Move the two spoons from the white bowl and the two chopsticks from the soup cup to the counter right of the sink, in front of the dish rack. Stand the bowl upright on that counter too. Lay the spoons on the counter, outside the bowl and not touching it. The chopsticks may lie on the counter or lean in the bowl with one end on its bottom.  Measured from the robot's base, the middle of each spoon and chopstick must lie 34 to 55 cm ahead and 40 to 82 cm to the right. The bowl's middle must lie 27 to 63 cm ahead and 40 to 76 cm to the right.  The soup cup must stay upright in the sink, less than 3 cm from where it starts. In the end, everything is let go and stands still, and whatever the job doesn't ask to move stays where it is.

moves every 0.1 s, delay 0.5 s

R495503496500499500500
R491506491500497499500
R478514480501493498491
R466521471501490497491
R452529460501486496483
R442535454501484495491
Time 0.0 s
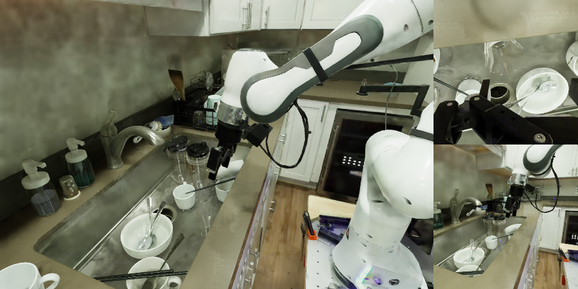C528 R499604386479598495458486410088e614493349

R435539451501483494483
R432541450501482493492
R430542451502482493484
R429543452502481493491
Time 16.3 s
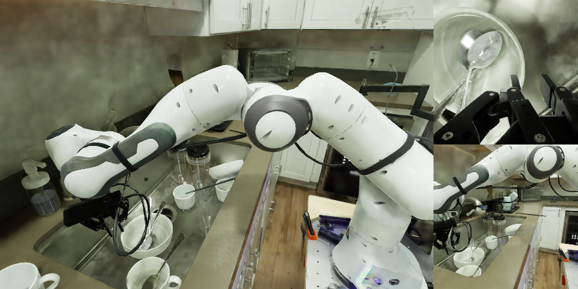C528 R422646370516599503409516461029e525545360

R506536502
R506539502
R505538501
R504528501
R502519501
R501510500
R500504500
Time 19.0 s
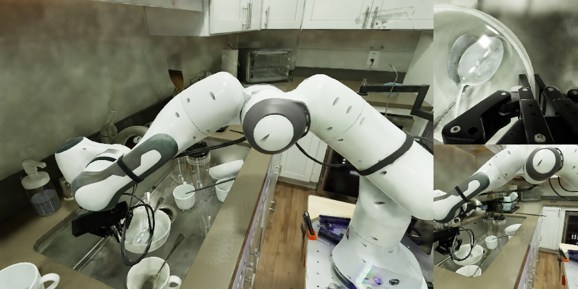C528 R423653370515599504409516461010e525545360

R506480502503501497490
R505480502503501497490
R505481501503500497490
R504485500502500498490
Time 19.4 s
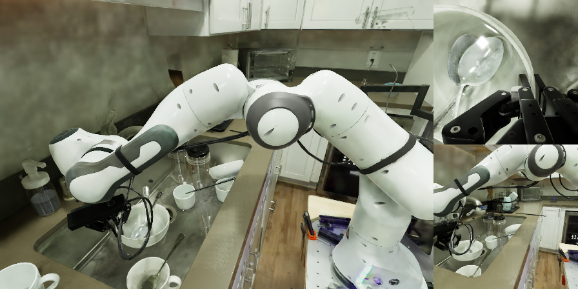C528 R423648370516599505409516461010e526542360

R502491500
R501498501
R501503502
R500505502
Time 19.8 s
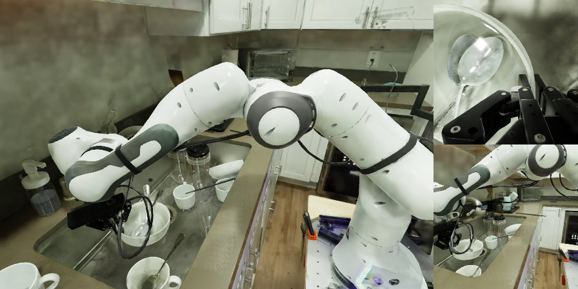C528 R424646371517598506409518462010e526542359

R499505501
R499505500
R499504499
R498503499
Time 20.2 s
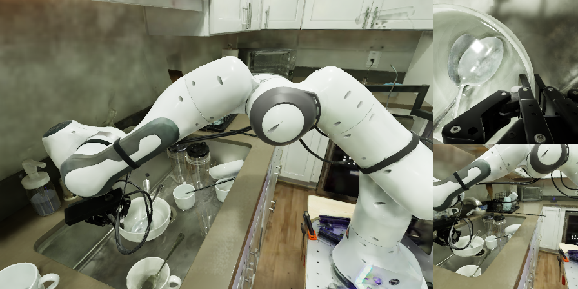C528 R425642370518598508409520462010e527540358

R498502499
R497500499
R497500499
R497500499
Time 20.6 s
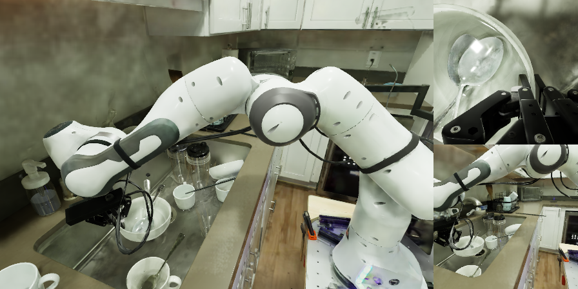C528 R425642371518598508410520462010e527540358

R497493500
R498487500500500500490
R501473501500499499490
R507461502501499497490
R523446508501497496490
R537436514502496496490
R559439523501494496490
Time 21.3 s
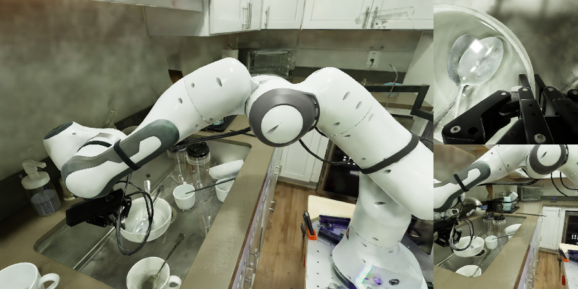C528 R425643371518598508410520462010e527540358

R579448531501492496490
R596461536500491496490
R604472538500490497490
R606479537499490499490
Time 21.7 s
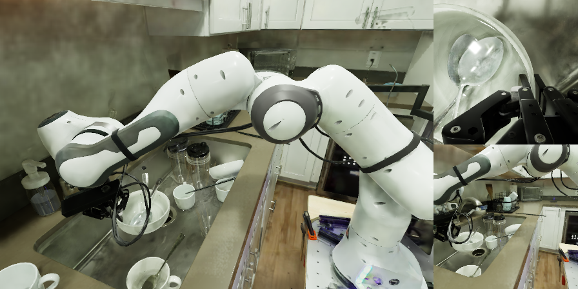C528 R425634372519598509410521462010e529537358

R606482535499489500490
R603482537499489501490
R600482540499489502490
R594483545500490502490
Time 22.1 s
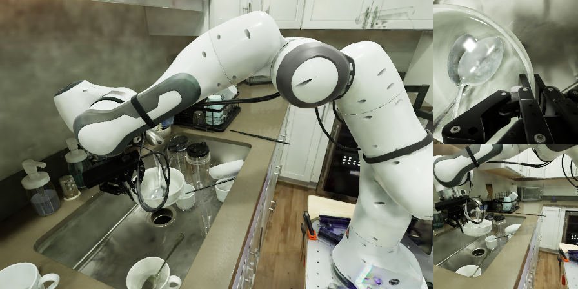C528 R440619381521597512413524457010e540520360

R589484549500490503490
R581486554500490503490
R575487558499490503490
R566489563499491503490
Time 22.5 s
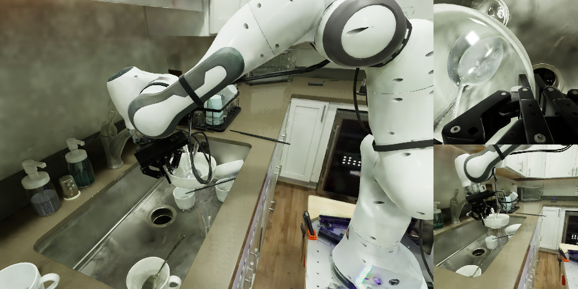C528 R466613395522596514418526449010e559505361

R559491567500491503490
R551493571500491503490
R546494573501492503490
R541495575501492503490
